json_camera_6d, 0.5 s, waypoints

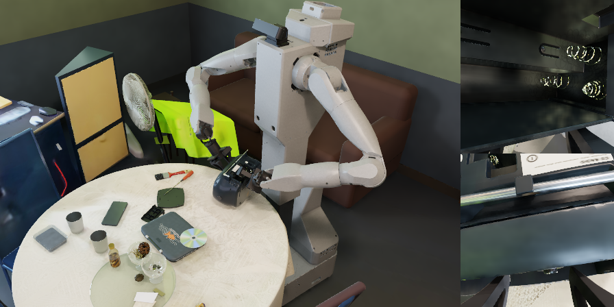R -14 68 2029, 55 80 24, -65 59 -48, 53. L 113 137 1979, -18 13 97, 44 -88 20, 51. Camera 1364, 0 -83 -56
{"right": {"position": [-0.014, 0.068, 2.029], "rotation": [0.528, -0.112, -0.842, -0.647, 0.589, -0.484], "gripper": 0.053}, "left": {"position": [0.113, 0.137, 1.979], "rotation": [-0.879, -0.465, -0.104, 0.440, -0.876, 0.197], "gripper": 0.051}}

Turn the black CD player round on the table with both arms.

{"right": {"position": [-0.010, 0.068, 2.019], "rotation": [0.516, -0.125, -0.847, -0.658, 0.575, -0.485], "gripper": 0.052}, "left": {"position": [0.113, 0.137, 1.977], "rotation": [-0.875, -0.473, -0.103, 0.448, -0.872, 0.197], "gripper": 0.052}}
